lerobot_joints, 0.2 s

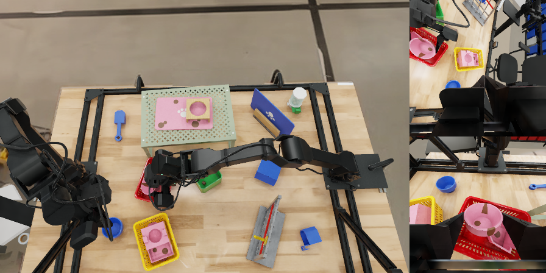R joints 4 144 123 -24 1 1, -38 191 84, -3 71 -71, 100 4 0, 68. L joints -51 61 65 -59 -10 -67, -189 267 247, -33 -50 -80, -86 -20 47, 0. Camera -308 7 1020, 43 0 -90, -2 -100 -2
{"right_j1.pos": 4.1, "right_j2.pos": 144.2, "right_j3.pos": 123.4, "right_j4.pos": -24.3, "right_j5.pos": 0.6, "right_j6.pos": 1.2, "right_grip.pos": 85, "left_j1.pos": -51.2, "left_j2.pos": 60.8, "left_j3.pos": 65.0, "left_j4.pos": -58.9, "left_j5.pos": -10.5, "left_j6.pos": -66.7, "left_grip.pos": 0}

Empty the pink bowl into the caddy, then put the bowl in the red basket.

{"right_j1.pos": 4.0, "right_j2.pos": 144.5, "right_j3.pos": 122.5, "right_j4.pos": -23.1, "right_j5.pos": 0.3, "right_j6.pos": 1.0, "right_grip.pos": 34, "left_j1.pos": -51.2, "left_j2.pos": 60.8, "left_j3.pos": 65.0, "left_j4.pos": -58.9, "left_j5.pos": -10.5, "left_j6.pos": -66.7, "left_grip.pos": 0}
